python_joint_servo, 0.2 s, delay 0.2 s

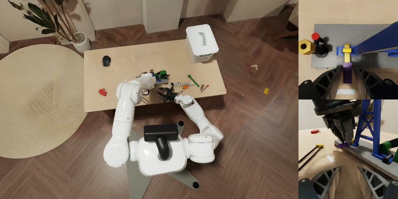R joints -75 -57 52 -73 29 -8 32, 479 -51 38, 53 80 -28, 83 -56 -1, 34. L joints -16 -102 76 -69 163 11 22, 529 50 44, 32 3 -95, 11 -99 0, 22. Camera -32 48 1280, 33 -1 -94, -5 -100 0
right.servo_j([-1.307, -0.997, 0.905, -1.279, 0.502, -0.138, 0.567])
right.gripper.move(0.034)
left.servo_j([-0.279, -1.785, 1.322, -1.207, 2.842, 0.197, 0.376])
left.gripper.move(0.022)

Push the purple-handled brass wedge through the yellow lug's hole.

right.gripper.move(0.035)
left.servo_j([-0.297, -1.813, 1.354, -1.246, 2.818, 0.176, 0.343])
